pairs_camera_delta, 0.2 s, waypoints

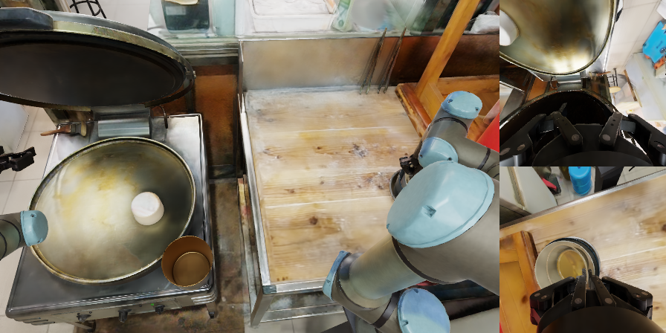R 507 33 965, 7 56 83, -99 -7 13, 6. L -633 -44 850, 0 -40 92, -100 -5 -3, 80. Camera 940, 5 -55 -83

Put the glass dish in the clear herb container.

R: position x=+0 y=+0 z=+0 grip=-3 | L: position x=+0 y=+0 z=+0 grip=-1
